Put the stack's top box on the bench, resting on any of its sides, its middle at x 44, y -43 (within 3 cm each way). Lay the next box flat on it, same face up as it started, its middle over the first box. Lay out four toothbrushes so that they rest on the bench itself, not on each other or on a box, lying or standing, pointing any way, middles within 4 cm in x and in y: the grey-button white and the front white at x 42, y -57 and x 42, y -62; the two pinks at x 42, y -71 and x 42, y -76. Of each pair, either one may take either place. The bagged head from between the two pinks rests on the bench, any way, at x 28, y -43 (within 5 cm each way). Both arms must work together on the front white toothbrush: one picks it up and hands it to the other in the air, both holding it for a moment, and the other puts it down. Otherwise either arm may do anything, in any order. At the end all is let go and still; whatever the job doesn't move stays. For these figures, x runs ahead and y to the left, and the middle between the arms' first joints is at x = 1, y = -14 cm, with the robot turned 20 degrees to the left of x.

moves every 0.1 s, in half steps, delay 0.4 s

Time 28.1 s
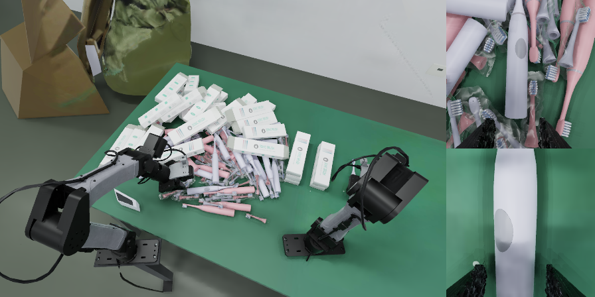C556 R626722344505598518595501469044 L465704344557582506510500401033

R470434483495498505500 L505544521504496501500
R467486477488498510500 L501538518504496501500
R476494482491498509500 L500540516
R485492492495498505500 L496530512
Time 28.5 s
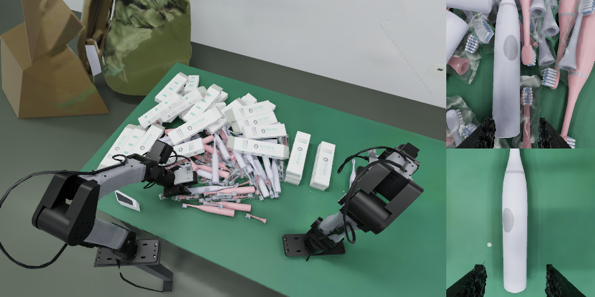C556 R627704346510597522595498469044 L468713342557582503509497400033

R488490496 L497520510
R494488499 L495514505
R500488502 L493512505
R503488505 L493512503499496504500
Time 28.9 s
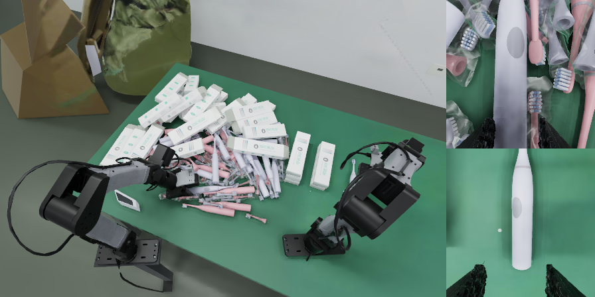C556 R624701344507598519595500469044 L469718343558581504509499400033

R503492505 L493512503497496506500
R502496502 L493512503497496506500
L493510503
L494506501
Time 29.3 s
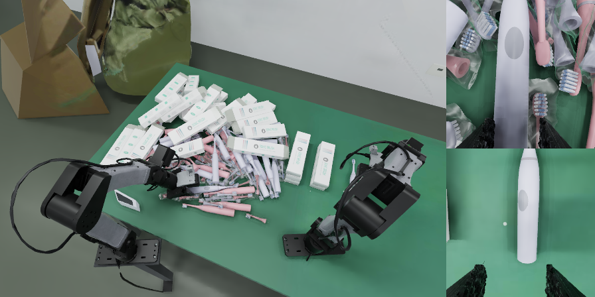C556 R623700343505598518595501469044 L470718344559581505509500400033

L496502501
hold
hold
hold
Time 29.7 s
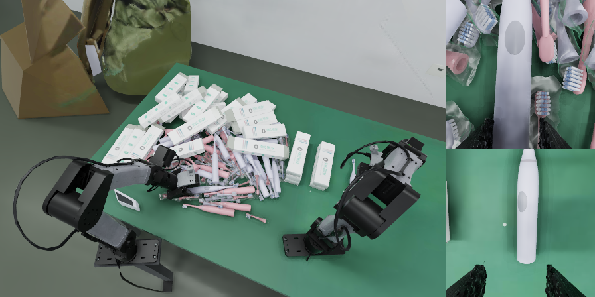C556 R623700343505598518595501469044 L469720344557582505510499401033

hold
hold
hold
L500498500500502500467
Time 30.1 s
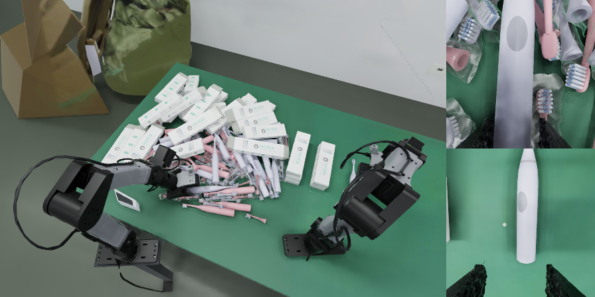C556 R623700343505598518595501469044 L469720344557582506511500401033

L502496500500502498467
L502496502502502498476
L502496500500502498477
L502496500502502498477
hold
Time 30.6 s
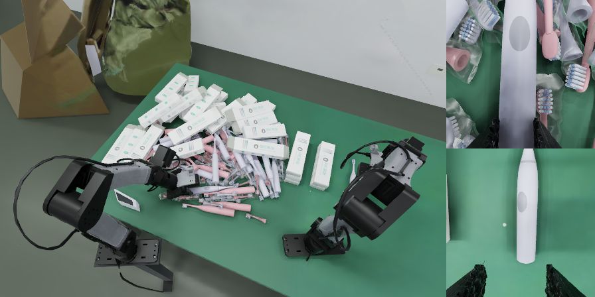C556 R623699343505598518595501469044 L469720344557582506511500401024

L502496500
hold
hold
hold
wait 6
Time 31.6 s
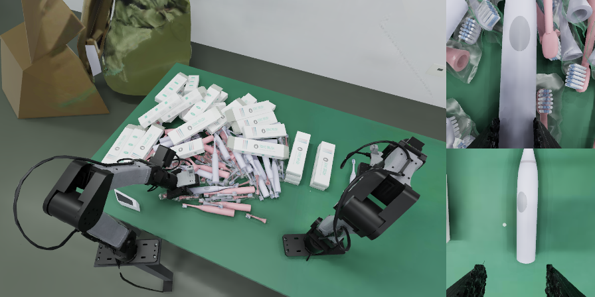C556 R623699343505598518595501469044 L469720344557582506510500401024

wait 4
R470476500506484503500 L500488500
R439450501513466506500 L496476499
R401422500521446511500 L488456498
R371408499526430518500 L482438499
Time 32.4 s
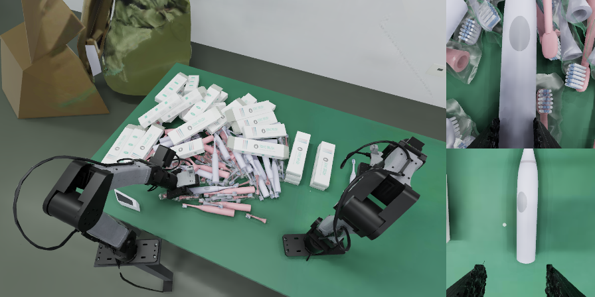C556 R623699343505598518595501469044 L469720344557582506510500400024

R348412500527420524500 L478428499
R335422498526416528500 L477426495
R321438494526414530500 L487414490492500503490
R317446491526416530500 L498398488490500503490
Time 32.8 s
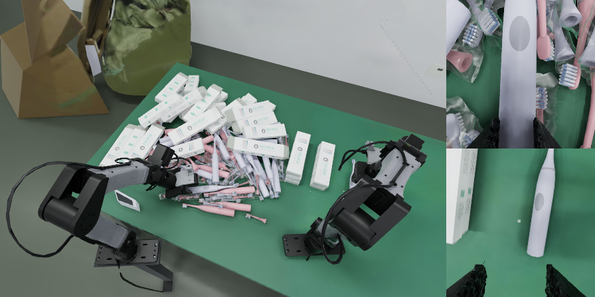C556 R616691344504597526599500484044 L468716344557582507509502400024

R314454489528418530505 L533404493490510503490
R316460487526420530505 L561418495489520504490
R318468487524422530505 L592450495487530506490
R322476486520426531500 L603480501482532510490
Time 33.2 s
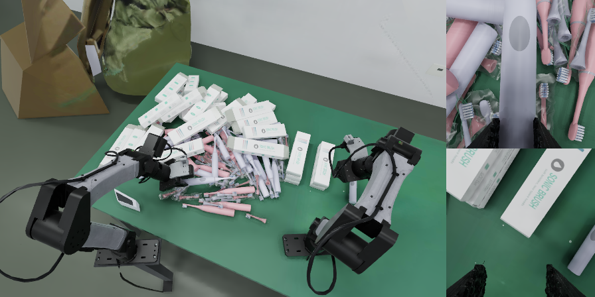C556 R593679345485592536596505527044 L466702346558581509510504401024

R331486493518432531500 L606496507482532510490
R341488509520438529500 L607494512486532510490
R361498526520446527500 L609488514491534507490
R377506539521454525500 L609486514493536507490
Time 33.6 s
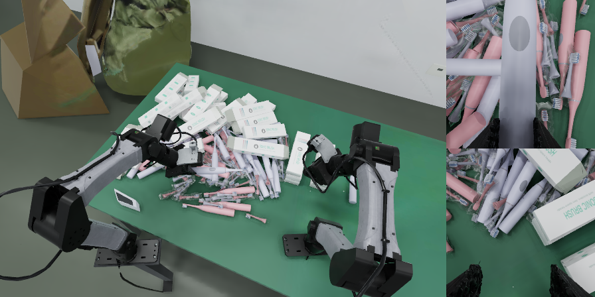C556 R564672343460584536571504570050 L477686349559581504497507400024

R420506539513474520500 L568500504491526507490
R453504531506488515500 L529514494491514509490
R476496523504498513500 L496526485488506510490
R482494512502498512500 L496522489491502509490
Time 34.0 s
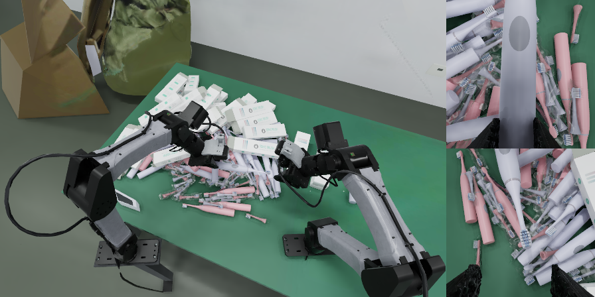C556 R540671341440576525539501592050 L497681353557582491478505403024

R485498506499498510500 L498520498493500505490
R485500504497498510500 L502520500493500505490
R488502502497498508500 L502518500493500505490
R492504501497498506500 L502514500
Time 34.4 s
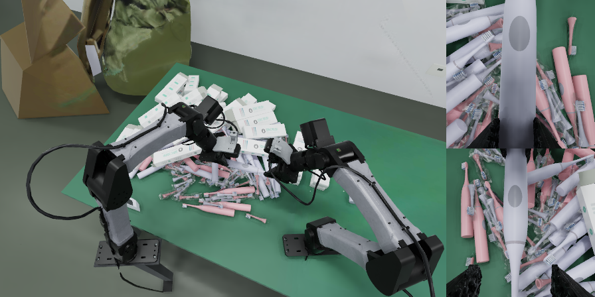C556 R533672344436574523532499595050 L503680353555582486470504405024

R496504501 L502506500
hold
hold
hold
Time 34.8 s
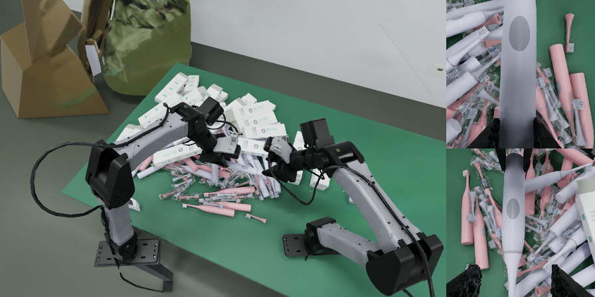C556 R532672345433571523532499595050 L503682353553583483469500405024

hold
hold
R488516502499500496500
R475532506
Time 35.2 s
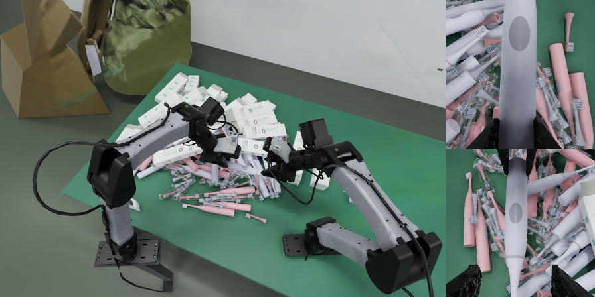C556 R531672345432570522531501595050 L503682353552583483469500405024

R462548511499500494496
R461556520501502492500
R466546527505506493500
R471536532507508495500
R483516530508508497500
R492506525508508497500
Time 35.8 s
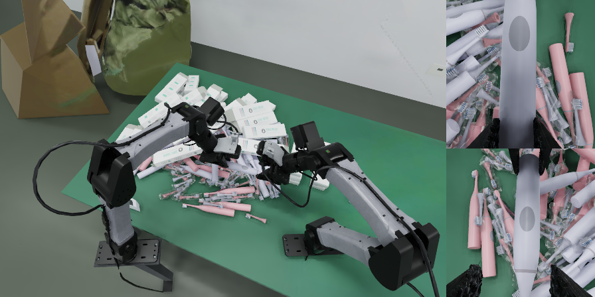C556 R526677344432571517527504596048 L503682353552583483469500405024

R499500518508508497500
R502502512507506495500
R505502509505504495500
R505502509505504495500
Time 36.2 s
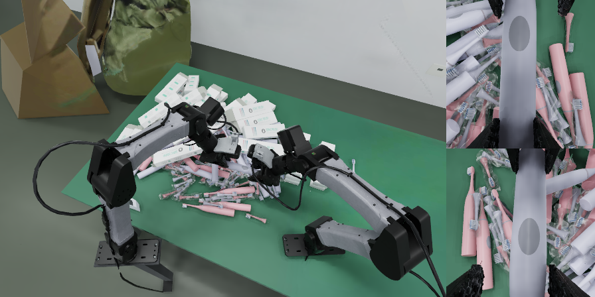C556 R522683346433572516527504596047 L503682353552583483469500405024

R503502507505504497500
R501500504
hold
hold
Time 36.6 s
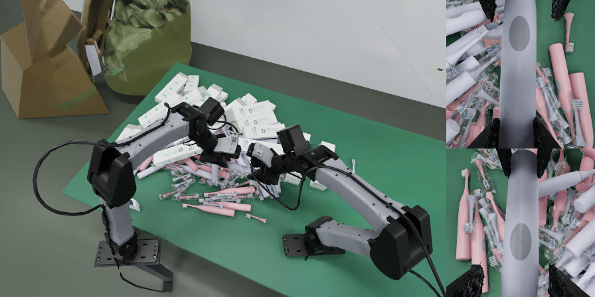C556 R521683347433572518529502596047 L503682353552583483469500405024

hold
hold
hold
R500496498500498500460
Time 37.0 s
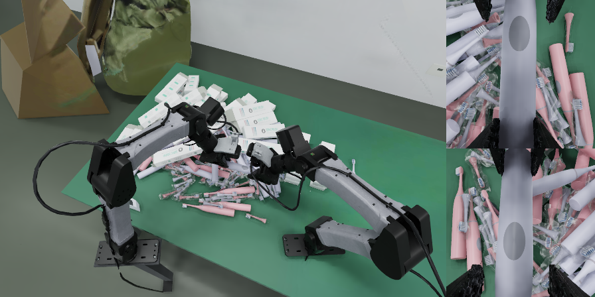C556 R522684348435573520530500595047 L503682353552583483469500405024

R500496500500498500460
R500498500500498500474
R500498500500500500477
R500498500500500500477
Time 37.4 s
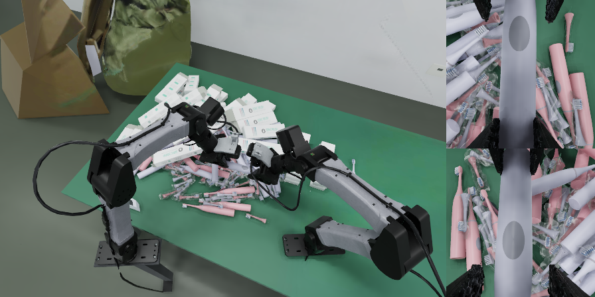C556 R522684348435573521531500595037 L503682353552583483469500405024

R500498500500500500477
hold
hold
hold
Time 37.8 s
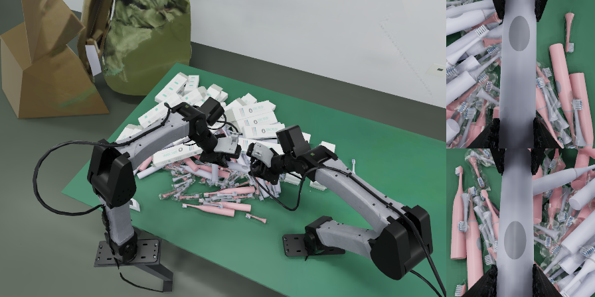C556 R522684348435573520531501595024 L503682353552583483469499405024

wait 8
L500500500500500498527
L500500500500500500527
L500500500500500500522
hold
hold
R500496502
R538502500502512500490 L476468509
R577506497502526500490 L456438514
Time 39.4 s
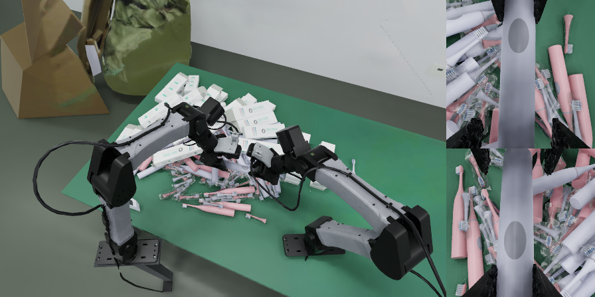C556 R522684348435573520531501595024 L503682352553583482469499405049

R626516492502540500490 L417412516502488500500
R652536482496546499490 L381406515500474502500
R660550473490548499490 L347422498495452505500
R653552466488542502490 L335424484499436504500
R643550462487538504490 L326440472497424506500
R635546461489534508490 L326460476495418507500
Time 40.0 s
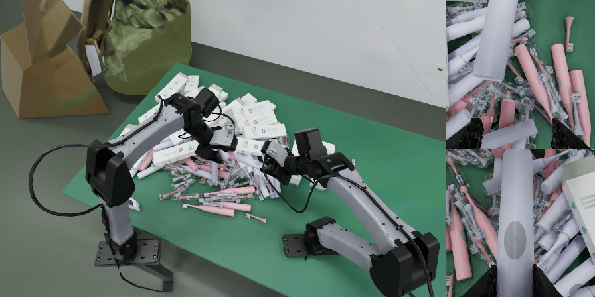C556 R536681350439570536547496588024 L498674356554583485472501404049

R624544466494528511490 L326474487495414509500
R621540475496528514490 L326484489492412511500
R623532492502528512490 L378494488492438511500
R627518504509532507490 L431502486493464509500
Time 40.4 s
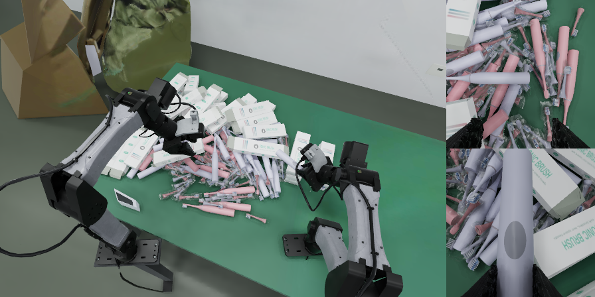C556 R568685349459572556577494564024 L473661356558582503503502400049

R639512518512538504490 L474514486493484509500
R649510530514544500490 L483516489493490509500
R658512537514548500490 L483514491495490507500
R664514540512552502490 L483514491497492508500
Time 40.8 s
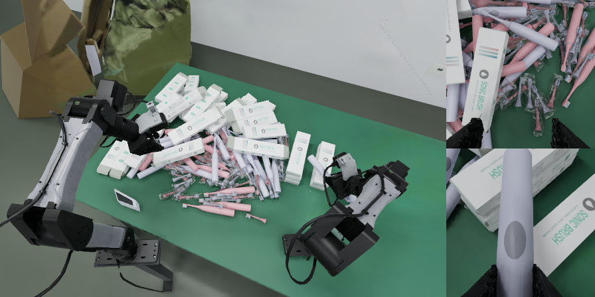C556 R593693345472575560591501542024 L450656356552582524540501408049

R668526539512560502490 L487510492497494506500
R670540537510566501490 L491502495501496504500
R640576523508568501490 L494496497
R615600515506568501490 L496496497
